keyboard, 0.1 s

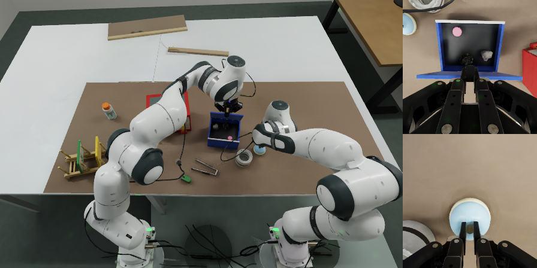R 322 1079 568, 0 100 -3, 99 1 14, 13. L 122 898 654, 0 100 3, -99 0 11, 13. Camera 1130, -1 86 51, 100 1 0

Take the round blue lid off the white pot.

R> x13 L> x13
